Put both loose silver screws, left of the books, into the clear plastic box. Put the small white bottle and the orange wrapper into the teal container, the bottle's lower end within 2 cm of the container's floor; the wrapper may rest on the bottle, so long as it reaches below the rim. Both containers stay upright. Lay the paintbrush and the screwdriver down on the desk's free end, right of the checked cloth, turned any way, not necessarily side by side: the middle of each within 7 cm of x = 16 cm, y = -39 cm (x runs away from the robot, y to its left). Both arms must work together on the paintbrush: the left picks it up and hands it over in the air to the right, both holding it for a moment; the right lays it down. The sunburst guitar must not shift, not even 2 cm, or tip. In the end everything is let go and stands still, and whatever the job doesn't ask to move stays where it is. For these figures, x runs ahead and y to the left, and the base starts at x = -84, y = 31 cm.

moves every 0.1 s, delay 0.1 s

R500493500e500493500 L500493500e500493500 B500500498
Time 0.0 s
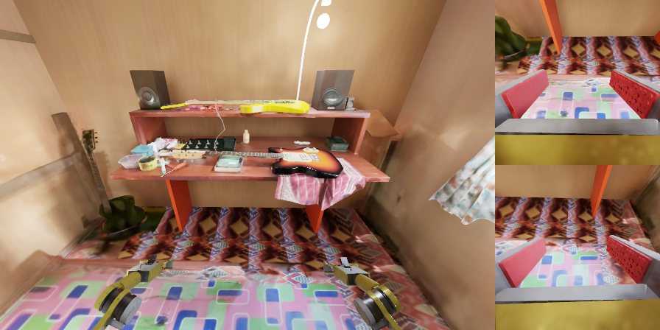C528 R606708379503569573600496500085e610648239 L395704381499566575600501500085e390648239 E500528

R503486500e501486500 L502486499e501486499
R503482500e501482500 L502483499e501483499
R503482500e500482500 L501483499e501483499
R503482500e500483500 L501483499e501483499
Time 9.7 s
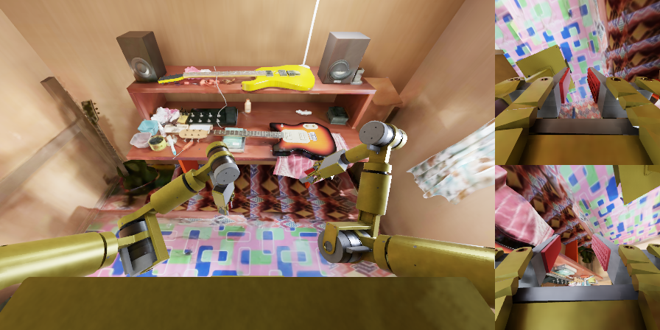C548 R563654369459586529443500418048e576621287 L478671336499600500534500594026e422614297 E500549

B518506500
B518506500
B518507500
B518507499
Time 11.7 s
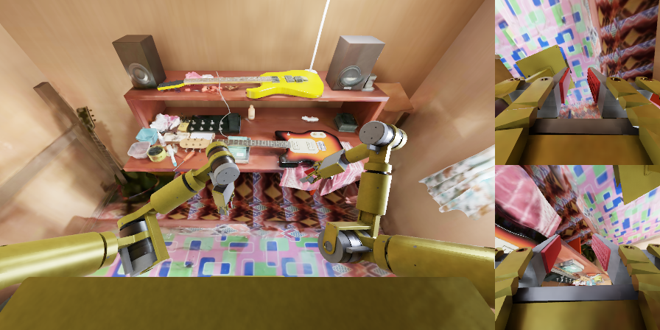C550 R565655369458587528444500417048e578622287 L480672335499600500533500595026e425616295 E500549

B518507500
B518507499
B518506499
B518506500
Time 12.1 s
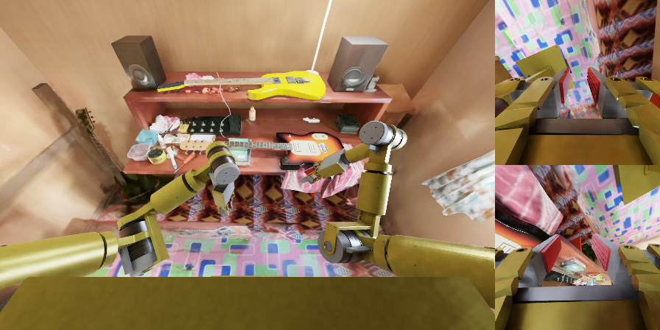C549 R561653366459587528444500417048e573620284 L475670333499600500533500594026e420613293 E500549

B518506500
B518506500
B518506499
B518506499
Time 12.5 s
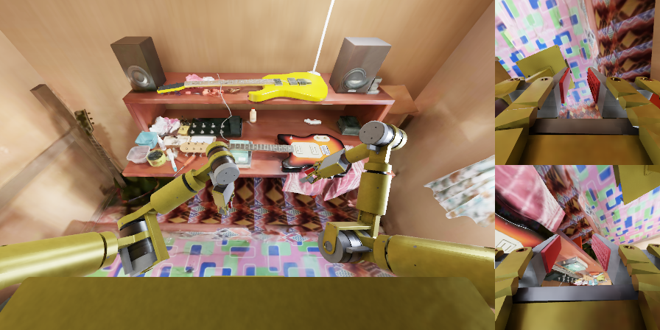C549 R562656365459587529443500418048e574622283 L476673332499600500534500594026e421616293 E500549

B518507500
B518507500
B518507500
B518506499
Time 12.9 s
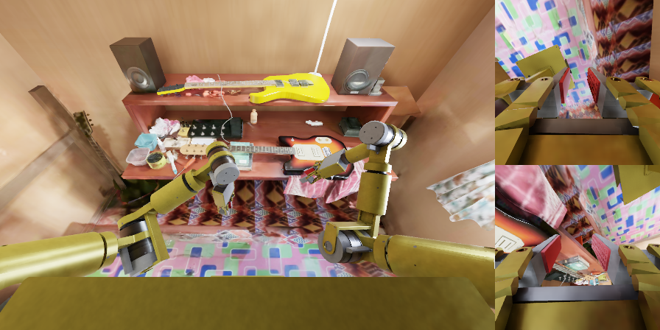C549 R565654367459587529443500418048e576621285 L479671335499600500534500594026e423615296 E500549

B518506499
B518506499
B518506500
B518506500
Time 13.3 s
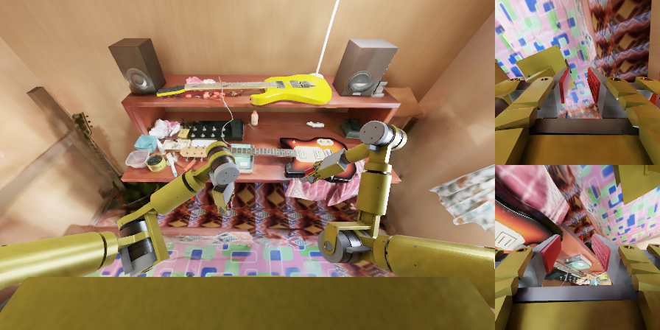C549 R563656368459587529443500418048e575623286 L477673335499600500534500594026e422617296 E500549

B518507499
B518507499
B518507500
B518506500
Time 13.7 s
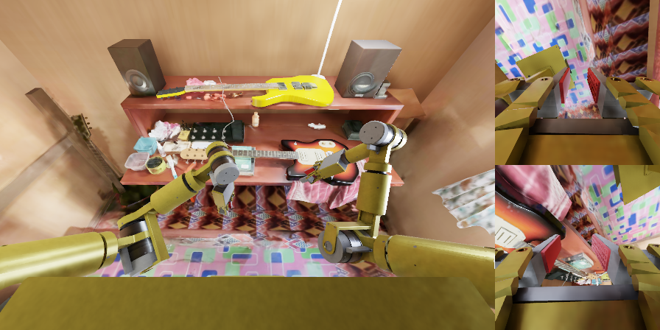C548 R562655370459587529443500418048e574622287 L476672337499600500534500594026e421615297 E500549

B518506499
B518506500
B518506500
B518506499
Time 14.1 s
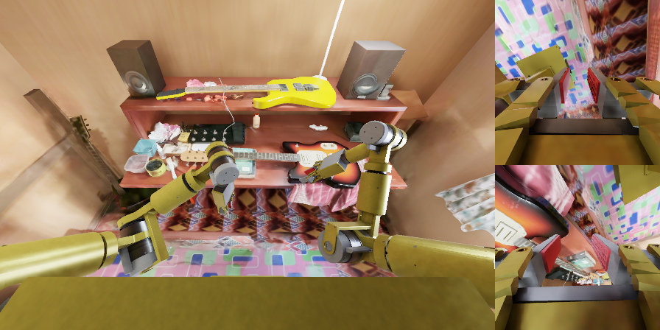C549 R564658369459587529444500417048e577625287 L478675336499600500534500594026e423618296 E500549

B518506499
B518507500
B518507500
B518507500
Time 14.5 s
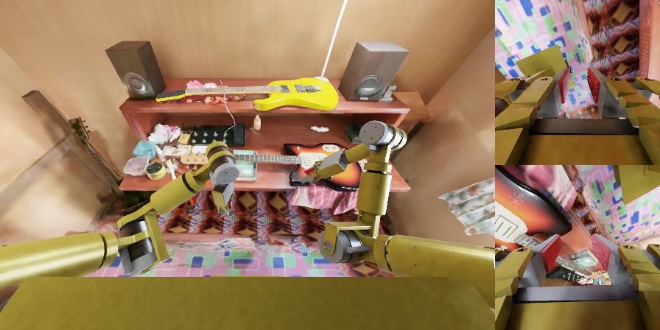C549 R563654367459587528444500417048e575621285 L477672334499600500533500594026e422615294 E500549

B518506500
B518506499
B517506499
B517506500
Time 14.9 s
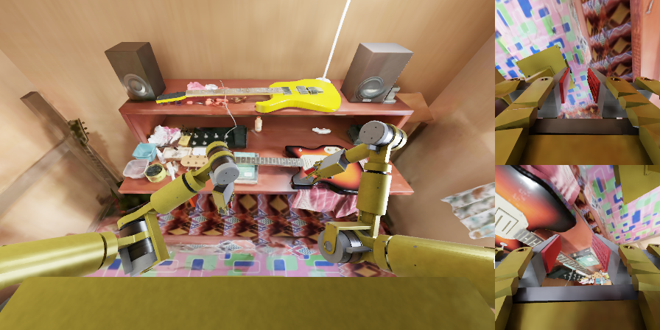C549 R564657371459587528444500417048e577624289 L478674338499600500533500594026e423617298 E500549

B518506500
B518506499
B518507499
B518507500
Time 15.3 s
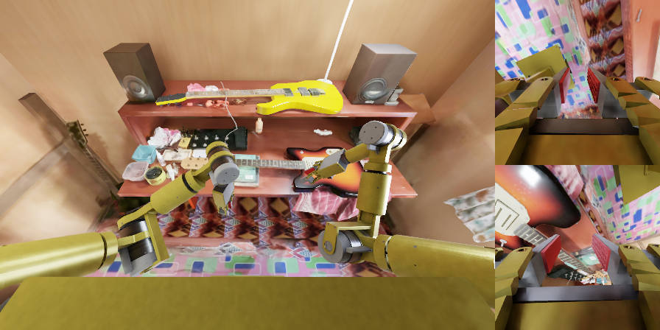C549 R566656368459587528444500417048e578622286 L480673334499600500533500594026e425616295 E500549

B518507500
B518506500
B518506499
B518506499
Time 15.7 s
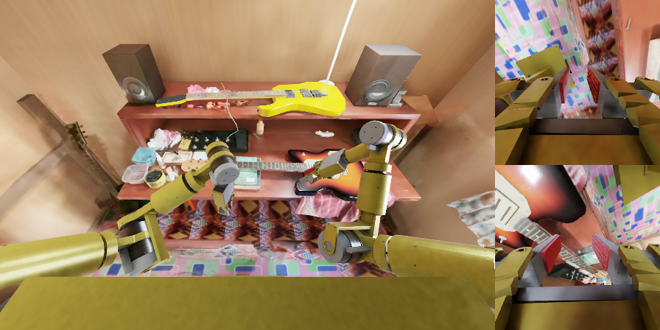C549 R563654368459587529443500418048e575621286 L477671335499600500534500594026e422615296 E500549

B518506500
B518506500
B518507500
B518507499
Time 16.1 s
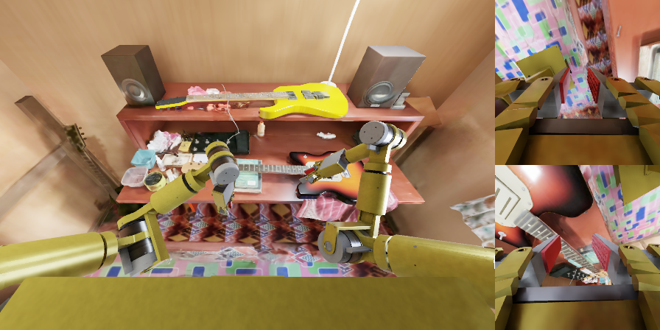C549 R565660370459587528444500417048e578627288 L480677336499600500533500594026e425620297 E500549

B518507499
B518506500
B518506500
B518506500
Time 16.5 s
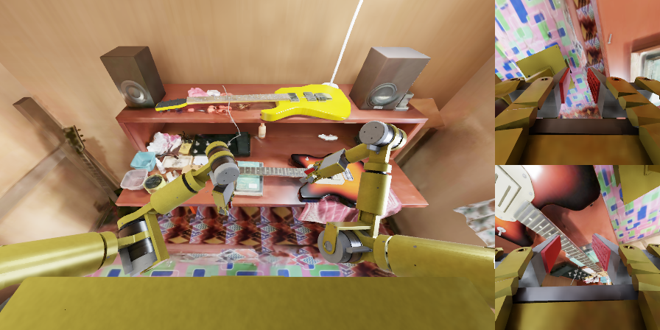C549 R562655373459587528444500417048e575622291 L477672339499600500533500594026e422615300 E500549

B518506499
B518506499
B518506500
B518507500
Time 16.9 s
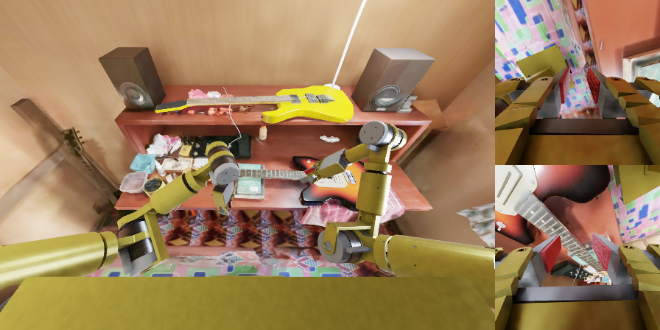C549 R563654368458587528444500417048e576621286 L478671334499600500533500594026e423614294 E500549

B518507499
B518507499
B518506500
B518506500
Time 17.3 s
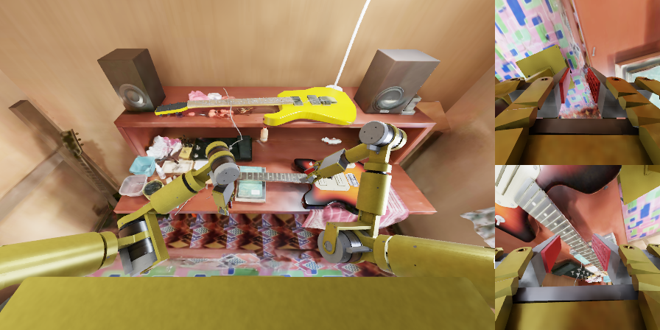C548 R566653370459587528444500417048e579619288 L480670336499600500533500594026e425613297 E500549

B518506499
B518506499
B518507500
B518507500
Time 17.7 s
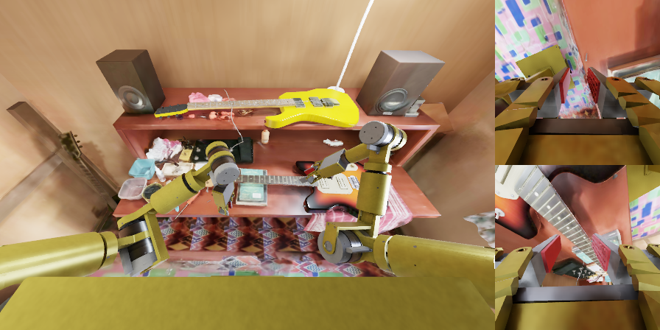C549 R568654366459587529444500417048e581621284 L483671333499600500534500594026e427614293 E500549

B513505500
B508503500
hold
hold
